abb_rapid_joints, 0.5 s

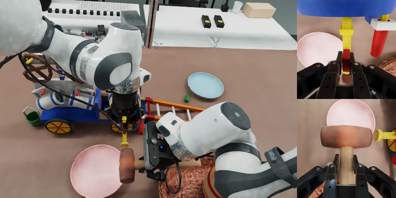R joints 76 19 1 -131 6 178 -19, 146 112 134, 10 46 -88, 99 -1 10, 30. L joints 7 -2 -57 -139 -11 132 -40, 272 172 159, -17 1 -99, -2 -100 0, 12. Camera -107 182 745, 65 -14 -75, -9 -99 10
T_ROB_R: MoveAbsJ [75.9,18.7,0.8,-130.7,5.9,178.4,-18.8], vmax, fine, tool0;
T_ROB_R: g_MoveTo 30.4;
T_ROB_L: MoveAbsJ [7.1,-2.1,-57.1,-139.4,-11.4,132.1,-39.9], vmax, fine, tool0;
T_ROB_L: g_MoveTo 12.0;

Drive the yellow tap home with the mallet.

T_ROB_R: MoveAbsJ [74.8,21.3,1.2,-128.4,5.3,178.4,-19.4], vmax, fine, tool0;
T_ROB_R: g_MoveTo 0.4;
T_ROB_L: MoveAbsJ [7.2,-2.1,-57.2,-139.4,-11.4,132.2,-39.9], vmax, fine, tool0;
T_ROB_L: g_MoveTo 0.0;
